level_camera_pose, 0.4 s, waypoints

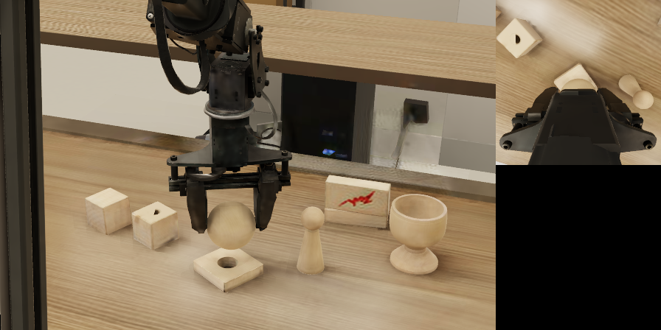R -14 323 558, 0 100 2, 100 0 10, 41. Camera 382, 0 45 90, 100 0 0
R496581389500600502600500510041

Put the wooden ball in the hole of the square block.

R496584389499600499600501509000
